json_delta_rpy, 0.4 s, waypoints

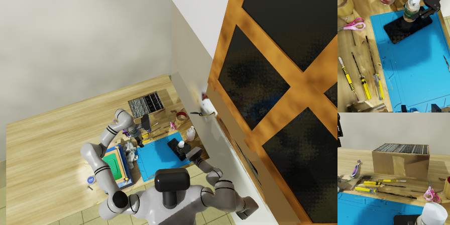R 352 -97 71, 74 49 -47, 55 -83 1, 36. L 360 145 182, -4 -15 -99, -99 -9 5, 45. Camera -86 3 1334, 48 -3 -88, -8 -100 -1

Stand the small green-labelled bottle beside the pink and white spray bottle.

{"right": {"position": {"x": -6.1, "y": -98.2, "z": -10.0}, "rotation": {"roll": 0.1, "pitch": 0.2, "yaw": -9.2}, "grip": 0.00}, "left": {"position": {"x": 0.1, "y": 0.0, "z": 0.0}, "rotation": {"roll": 0.1, "pitch": 0.2, "yaw": 0.0}, "grip": 0.71}}
